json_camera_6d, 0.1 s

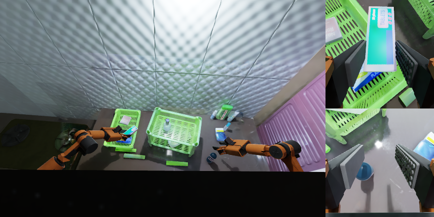R 318 214 815, -30 18 94, 80 -50 34, 44. L -230 161 904, 38 14 91, 74 55 -39, 38. Base. Camera 944, 0 -59 -81
{"right": {"position": [0.318, 0.214, 0.815], "rotation": [-0.528, -0.849, -0.007, 0.796, -0.497, 0.345], "gripper": 0.044}, "left": {"position": [-0.230, 0.161, 0.904], "rotation": [0.559, -0.822, -0.112, 0.736, 0.553, -0.389], "gripper": 0.038}, "base": [0.000, 0.000, 0.000]}

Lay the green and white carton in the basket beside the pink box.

{"right": {"position": [0.341, 0.203, 0.829], "rotation": [-0.483, -0.876, 0.004, 0.831, -0.457, 0.318], "gripper": 0.042}, "left": {"position": [-0.240, 0.139, 0.920], "rotation": [0.530, -0.843, -0.091, 0.767, 0.523, -0.372], "gripper": 0.035}, "base": [0.000, 0.000, 0.000]}
